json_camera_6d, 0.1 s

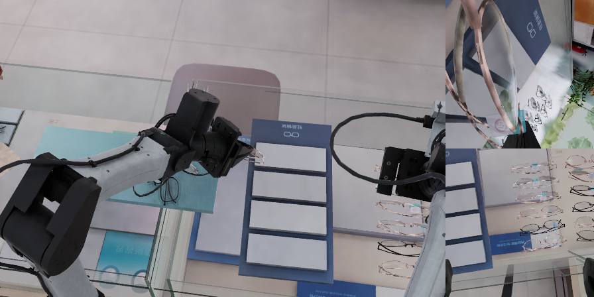R 303 50 761, 12 9 99, 97 20 -14, 98. L 48 1 1012, 69 4 72, 42 -84 -35, 2. Camera 976, 0 -54 -84
{"right": {"position": [0.303, 0.050, 0.761], "rotation": [0.213, -0.975, 0.067, 0.969, 0.202, -0.140], "gripper": 0.098}, "left": {"position": [0.048, 0.001, 1.012], "rotation": [-0.591, -0.545, 0.595, 0.417, -0.838, -0.353], "gripper": 0.002}}

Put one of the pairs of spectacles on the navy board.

{"right": {"position": [0.303, 0.050, 0.761], "rotation": [0.212, -0.975, 0.067, 0.969, 0.202, -0.140], "gripper": 0.098}, "left": {"position": [0.082, -0.002, 1.026], "rotation": [-0.690, -0.451, 0.566, 0.335, -0.892, -0.303], "gripper": 0.000}}
